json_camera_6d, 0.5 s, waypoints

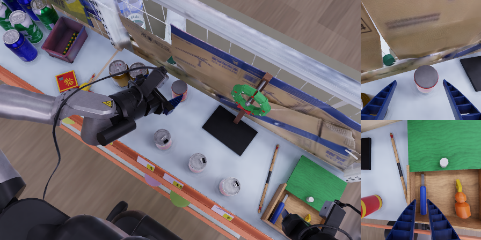R 301 267 729, 0 -15 99, 79 60 9, 20. L -33 -101 820, 60 -37 71, 68 71 -21, 84. Camera 843, 0 -29 -96
{"right": {"position": [0.301, 0.267, 0.729], "rotation": [0.611, -0.784, -0.113, 0.792, 0.604, 0.091], "gripper": 0.020}, "left": {"position": [-0.033, -0.101, 0.820], "rotation": [0.425, -0.606, -0.673, 0.675, 0.707, -0.210], "gripper": 0.084}}

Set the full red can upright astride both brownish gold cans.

{"right": {"position": [0.301, 0.267, 0.729], "rotation": [0.611, -0.784, -0.114, 0.792, 0.604, 0.092], "gripper": 0.020}, "left": {"position": [-0.005, -0.094, 0.869], "rotation": [0.425, -0.606, -0.673, 0.675, 0.707, -0.211], "gripper": 0.085}}
